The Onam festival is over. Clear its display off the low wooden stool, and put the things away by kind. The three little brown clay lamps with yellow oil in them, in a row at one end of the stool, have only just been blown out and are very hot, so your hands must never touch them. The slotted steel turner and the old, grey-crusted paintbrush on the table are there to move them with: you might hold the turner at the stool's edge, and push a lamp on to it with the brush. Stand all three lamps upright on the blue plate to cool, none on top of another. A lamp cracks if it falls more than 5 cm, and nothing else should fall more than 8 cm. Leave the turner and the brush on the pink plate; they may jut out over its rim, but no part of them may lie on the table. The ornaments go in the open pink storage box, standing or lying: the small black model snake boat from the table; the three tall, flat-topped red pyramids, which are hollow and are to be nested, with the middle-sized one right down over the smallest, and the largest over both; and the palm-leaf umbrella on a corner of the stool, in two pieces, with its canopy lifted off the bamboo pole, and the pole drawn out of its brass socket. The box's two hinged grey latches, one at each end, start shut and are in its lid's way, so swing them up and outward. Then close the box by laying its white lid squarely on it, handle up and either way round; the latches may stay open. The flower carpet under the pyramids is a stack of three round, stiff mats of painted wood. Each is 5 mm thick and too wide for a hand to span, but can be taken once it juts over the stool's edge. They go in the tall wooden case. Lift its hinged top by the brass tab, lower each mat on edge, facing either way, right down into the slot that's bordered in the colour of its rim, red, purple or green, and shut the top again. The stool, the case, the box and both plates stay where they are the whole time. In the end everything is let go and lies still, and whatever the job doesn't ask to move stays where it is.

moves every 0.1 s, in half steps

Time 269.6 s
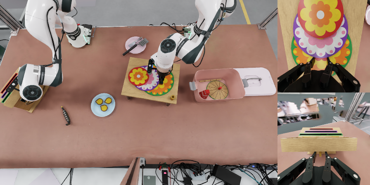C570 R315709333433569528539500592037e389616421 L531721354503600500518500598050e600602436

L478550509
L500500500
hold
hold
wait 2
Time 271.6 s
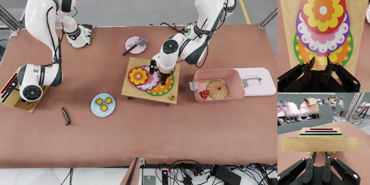C570 R315709333433569528539500592037e389616421 L536719350504600499517500599050e603601436

L599468497
L602480505
L592484512
L580486514500502504500
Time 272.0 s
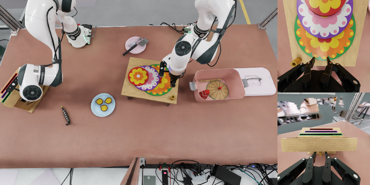C570 R315709333433569528539500592037e389616421 L550717347506600500517499599050e607599438

L564486515499502506500
L543496517498502508500
L529504518500504509500
L515506519500504509500
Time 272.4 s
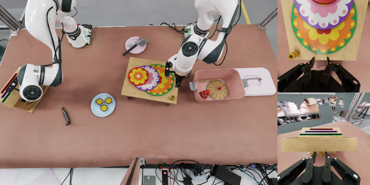C570 R315709333433569528539500592037e389616421 L557718347507600500517499599050e609598440

L506508519500502509500
L501508516500502509500
L499510515500502509500
L498508513500502509500
